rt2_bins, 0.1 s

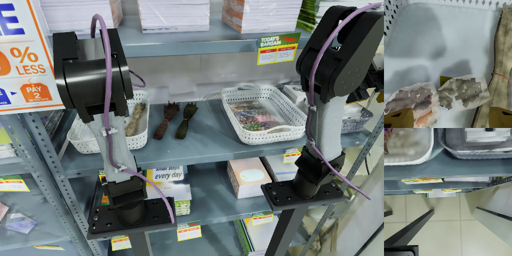R 106 -405 227, 47 -1 -88, -3 -100 -1, 93. L 363 303 103, 76 15 -63, 16 -99 -3, 48. Camera -348 139 521, 80 -13 -59, -16 -99 0

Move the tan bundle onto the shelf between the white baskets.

0 128 128 128 128 128 128 0 127 126 126 127 131 123 83
